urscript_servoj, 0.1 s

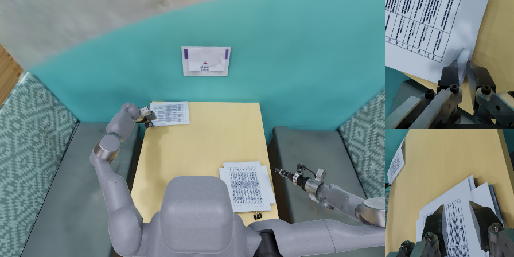R joints -74 -23 -16 98 133 -4 -49, 405 -408 101, 62 61 -50, 6 -67 -74, 29. L joints -31 -62 99 -37 -60 7 47, 735 320 17, 35 -23 -91, -89 -39 -24, 11. Camera -83 -5 1198, 56 4 -83, 4 -100 -2
servoj([-1.2931, -0.4031, -0.2736, 1.7029, 2.3196, -0.0627, -0.8596]) # right
rq_move(171) # right
servoj([-0.5341, -1.0749, 1.7359, -0.6526, -1.0401, 0.1169, 0.8144]) # left
rq_move(222) # left

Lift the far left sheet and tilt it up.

rq_move(167) # right
servoj([-0.5908, -1.0554, 1.7372, -0.6964, -1.0357, 0.1422, 0.8297]) # left
rq_move(255) # left
